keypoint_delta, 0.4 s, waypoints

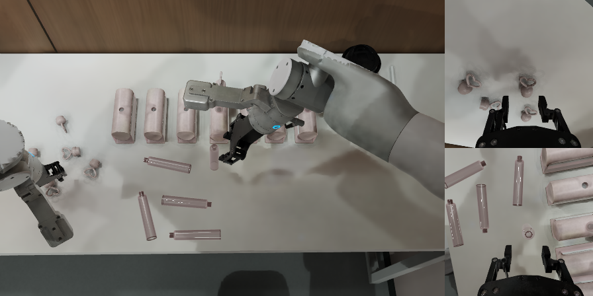R 24 749 352, -41 91 5, 17 2 99, 43. L -344 811 296, -11 97 21, -86 1 -51, 42. Camera 872, 1 91 42, 100 -2 0

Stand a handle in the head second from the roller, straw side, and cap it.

R494492502500501497501500506 L495501497492499499501501502
